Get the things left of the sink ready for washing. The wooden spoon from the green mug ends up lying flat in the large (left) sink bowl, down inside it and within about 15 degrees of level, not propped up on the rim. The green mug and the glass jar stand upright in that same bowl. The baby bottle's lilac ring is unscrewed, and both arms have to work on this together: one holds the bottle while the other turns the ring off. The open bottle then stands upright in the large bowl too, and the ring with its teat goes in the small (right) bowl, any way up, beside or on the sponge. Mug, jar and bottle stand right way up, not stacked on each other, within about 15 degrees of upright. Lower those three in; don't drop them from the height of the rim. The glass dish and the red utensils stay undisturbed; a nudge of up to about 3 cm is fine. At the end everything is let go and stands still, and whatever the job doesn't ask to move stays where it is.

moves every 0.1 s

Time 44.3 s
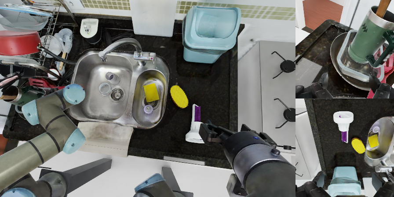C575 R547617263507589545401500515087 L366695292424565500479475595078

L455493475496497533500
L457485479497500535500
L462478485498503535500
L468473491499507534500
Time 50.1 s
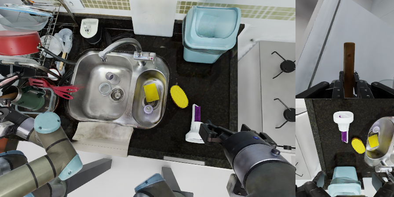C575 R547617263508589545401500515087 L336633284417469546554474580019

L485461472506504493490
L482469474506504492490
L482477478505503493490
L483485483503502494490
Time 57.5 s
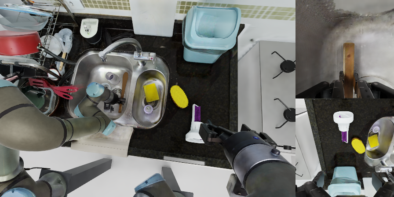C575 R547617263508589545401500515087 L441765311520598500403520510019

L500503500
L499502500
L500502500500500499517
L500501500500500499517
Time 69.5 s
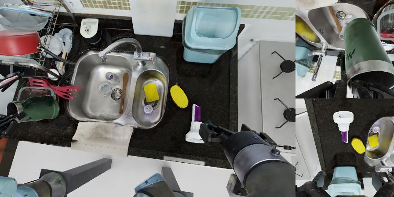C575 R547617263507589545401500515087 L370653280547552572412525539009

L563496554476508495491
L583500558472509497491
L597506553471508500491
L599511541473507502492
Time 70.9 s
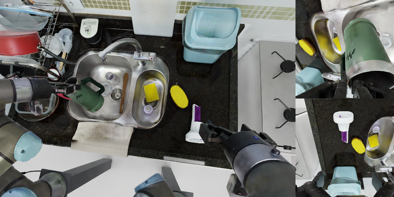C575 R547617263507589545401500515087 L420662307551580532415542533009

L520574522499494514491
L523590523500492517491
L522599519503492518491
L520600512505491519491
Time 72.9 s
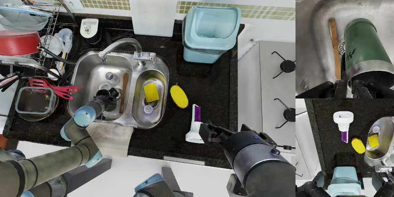C575 R547617263508589545401500515087 L432729314506586550401497516009

L499508499
L500506499
L500503499
L500503499
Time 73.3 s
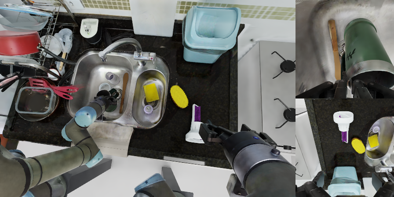C575 R547617263508589545401500515087 L432731314506586550401497516009

L500502500500500500521
L500502500500500500521
L500501500500500500521
L500501500500500500512
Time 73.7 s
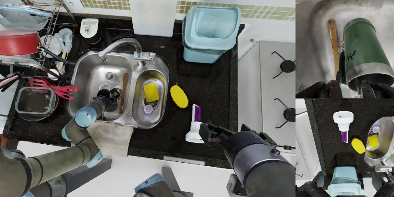C575 R547617263508589545401500515087 L432731314506586550401497516030

L499496498
L499492496
L499488494
L500488494
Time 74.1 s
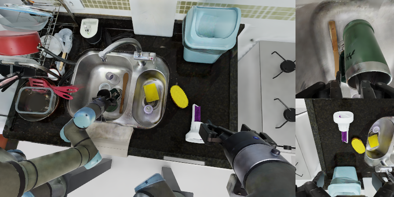C575 R547617263508589545401500515087 L431729312506586550401497516030

L500487494
L500487495
L499487495500500500530
L499487495500500500530
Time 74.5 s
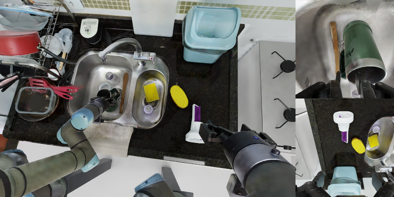C575 R547617263508589545401500515087 L431724310505586550401497516036

L499487495500500500530
L500487496500499500518
L500491498500499500505
L500496499
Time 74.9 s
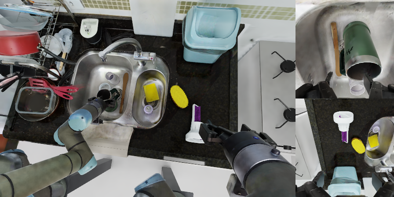C575 R547617263508589545401500515087 L431721309505586550401497516060

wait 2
L500497500
L500489499
L499476498
L497463497
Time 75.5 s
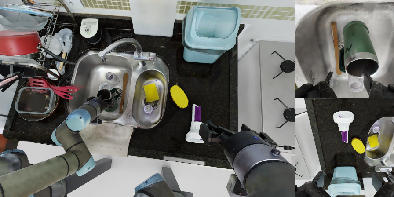C575 R547617263508589545401500515087 L431716308505586550401496516060

L494453495501500499500
L491445492
L486440488501499498500
L480437484
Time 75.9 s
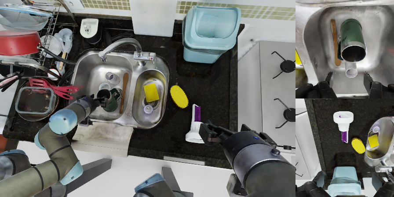C575 R547617263508589545401500515087 L428699306505586551401497515060

L475436481
L469439477501499499500
L465442475
L462448473
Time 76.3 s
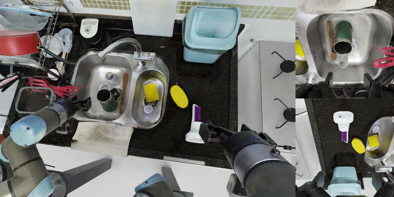C575 R547617263508589545401500515087 L415675297506585552401499514060

L460456472501499499500
L462463474
L464471476
L469478479
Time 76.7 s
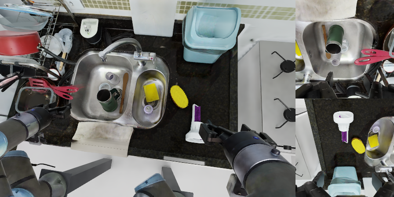C575 R547617263508589545401500515087 L403663288506585552401499513060

L476484484500499499500
L485490490
L493495496
L499498499
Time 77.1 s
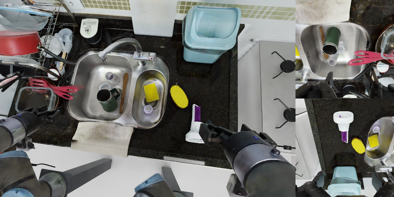C575 R547617263508589545401500515087 L396659284506585552401500512060

hold
hold
hold
hold
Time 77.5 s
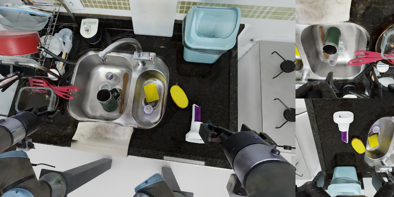C575 R547617263508589545401500515087 L397659284506585552401500512060

hold
hold
hold
hold
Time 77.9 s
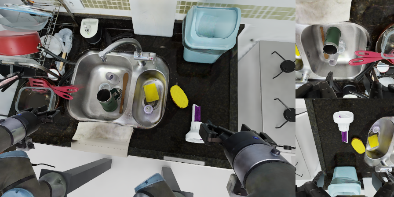C575 R547617263508589545401500515087 L397658284506585552401500512060

hold
hold
hold
hold
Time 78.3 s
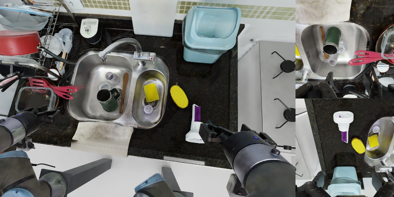C575 R547617263508589545401500515087 L397658284506585552401500512060

done
